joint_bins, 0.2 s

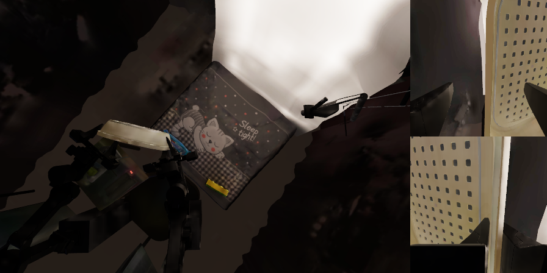R joints -4 67 38 35 -17 -2, 396 -222 301, 97 24 8, 24 -97 6, 2. L joints -28 93 58 40 14 1, 426 -24 301, 74 -67 9, -66 -75 -4, 70. Camera 308 -357 1119, 12 0 -99, -3 -100 0

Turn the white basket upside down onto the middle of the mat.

127 130 130 129 127 128 0 129 124 123 129 129 128 207
